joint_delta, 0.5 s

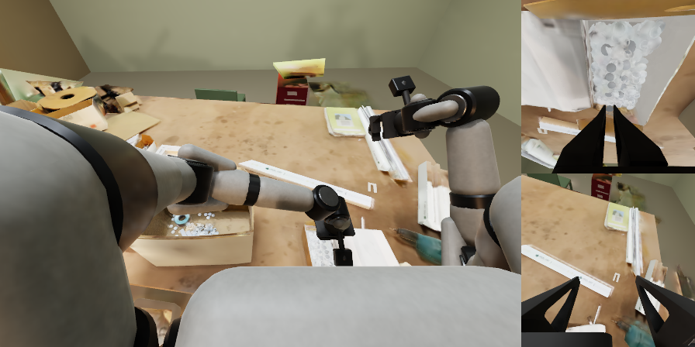R joints -8 30 18 -136 47 89 19, 553 -309 345, 75 -13 -65, 2 -98 21, 89. L joints -49 3 -91 -89 -52 3 -71, 355 -147 81, 16 0 -99, -3 100 -1, 11. Torso joints 707. Base. Camera 62 58 659, 70 0 -72, 0 -100 0

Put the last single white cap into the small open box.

L516490494526488500512496 B500500500
